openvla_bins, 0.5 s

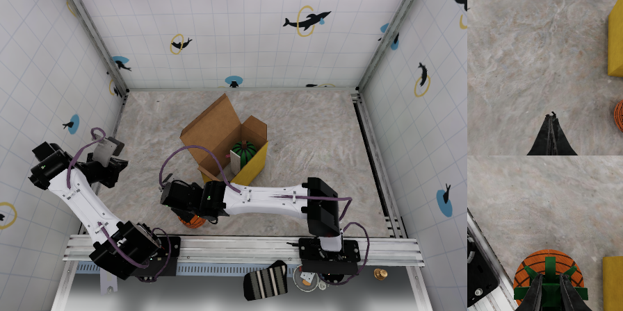R -161 141 815, -45 8 89, 58 -73 36, 13. L -336 27 787, 39 -17 91, 86 42 -29, 0. Camera 946, -3 -50 -87

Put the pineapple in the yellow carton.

128 129 129 128 128 127 0 128 128 128 128 128 128 0
